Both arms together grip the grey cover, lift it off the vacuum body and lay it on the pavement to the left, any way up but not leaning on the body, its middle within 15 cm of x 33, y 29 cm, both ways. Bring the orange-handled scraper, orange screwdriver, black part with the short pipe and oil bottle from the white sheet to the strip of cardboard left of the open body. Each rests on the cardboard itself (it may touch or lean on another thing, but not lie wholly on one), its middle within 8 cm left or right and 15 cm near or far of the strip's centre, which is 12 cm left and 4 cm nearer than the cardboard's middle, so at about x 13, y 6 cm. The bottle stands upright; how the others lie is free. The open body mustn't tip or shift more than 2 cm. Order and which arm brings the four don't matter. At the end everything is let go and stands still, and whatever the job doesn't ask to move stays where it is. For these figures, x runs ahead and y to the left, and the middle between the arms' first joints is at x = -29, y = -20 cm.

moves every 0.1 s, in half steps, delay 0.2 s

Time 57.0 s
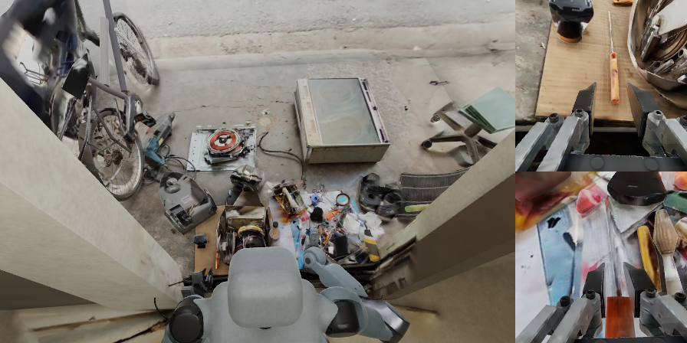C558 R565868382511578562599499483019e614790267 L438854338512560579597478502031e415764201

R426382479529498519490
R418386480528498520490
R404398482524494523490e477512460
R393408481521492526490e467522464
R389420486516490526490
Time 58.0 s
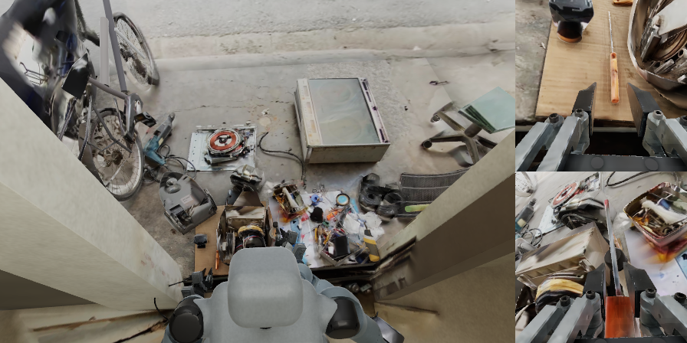C558 R518822375477551583592540501019e606794256 L438854338512560579597478502031e415764201

R369486505498474521490 L499482502504498497519
R369492505497472521490 L501466503508494493519
R372494506497474521490 L511432514517490484513
R370498505497474521490e431534540 L521410521522488477500
R381500506496476518490e436528540 L526398533524490474500
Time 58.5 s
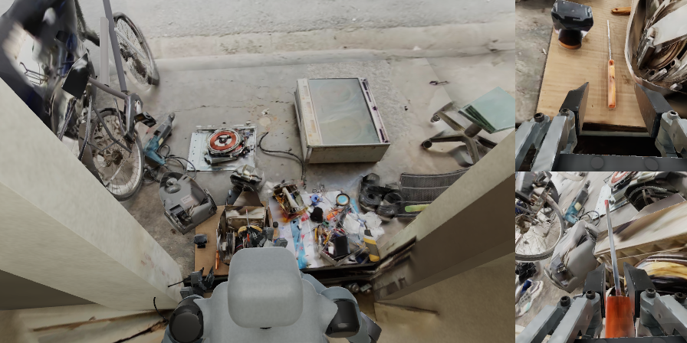C558 R482817374448543574578558521019e592804264 L438849339512556582596474504048e417763199

R395502506495478515490 L528396538523490471500
R412500508498482513490 L525406539521490475500
R421500506498484513490 L524418536518492478500
R436502504497488510490 L521436530514496480500
R450502507499490506490e488500547 L518446527512496484500
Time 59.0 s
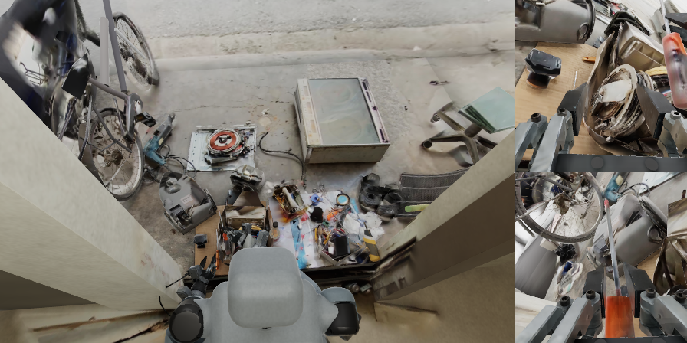C558 R454816374428535560562570534019e579810274 L444826347515537592587451506050e423761196

R464500505498492504490e500498545 L511464519508496488500
R479500507499496502490 L511472514506498492500e483504507
R491500505 L505486507e481500506
R496500503 L505496503
hold
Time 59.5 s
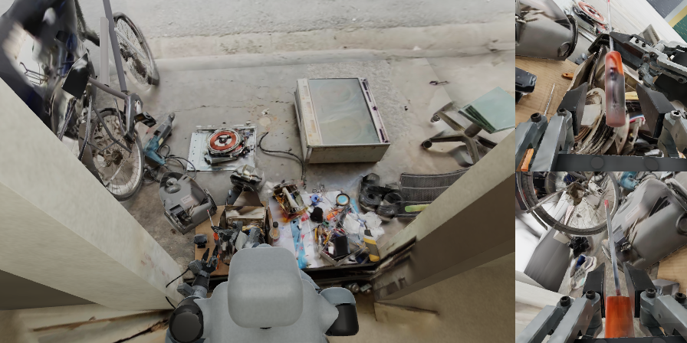C558 R444816374422533554556574537019e576810282 L447816352516528595581441504050e424763196

hold
R499496502
R499496502
Re505498509
Re507498508
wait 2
L501504512
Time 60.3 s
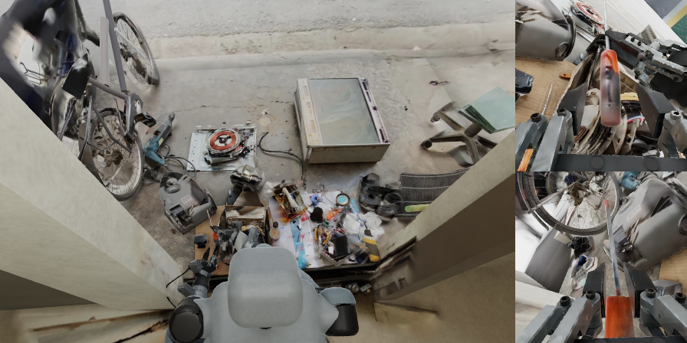C558 R443816374422532554556574537019e576810283 L448815352516527595581441503050e423763197

L502508523
L506512534499500497500
L507516541
L507514541
L507512537
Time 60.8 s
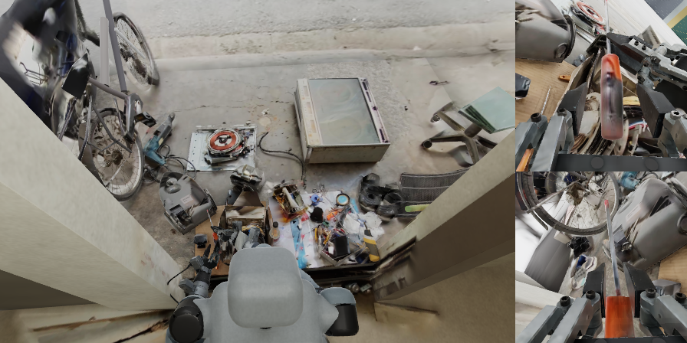C558 R443816374422532554556574536019e576810283 L448817357516527595580440504050e423769200

L506508525
L505506518e487516518
L503506508500500500460e486506511
L501502503500500500460
L501504498500500500461
